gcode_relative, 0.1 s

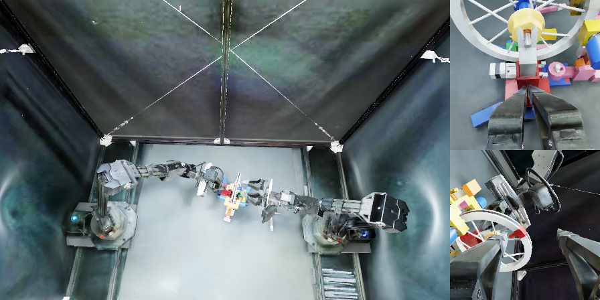R 129 -94 209, 26 95 -16, 44 4 90, 55. L 173 -10 68, -20 -83 -52, -97 24 -1, 0. Camera -202 5 1269, 43 -2 -90, 2 -100 3

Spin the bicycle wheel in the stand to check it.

T1 G91 G1 X1.5 Y0.1 Z-3.1 A2.5 B1.3 C-0.1 S55.9
